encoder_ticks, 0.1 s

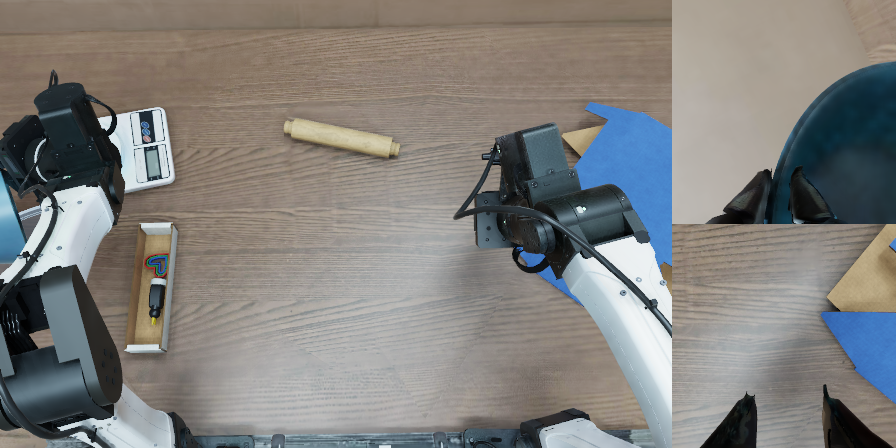R joints 15 77 67 -58 6 13, 300 -195 193, 40 0 -92, 0 -100 0, 29. L joints 13 104 64 11 -63 88, 396 496 217, 19 96 -21, -43 -11 -90, 8. Camera 26 22 900, 36 0 -93, -2 -100 -1
2224,2922,2810,1394,2122,2191,29,2200,3229,2779,2176,1329,3048,8

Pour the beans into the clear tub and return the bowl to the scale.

2224,2922,2810,1394,2122,2191,30,2180,3266,2736,2283,1248,3153,0
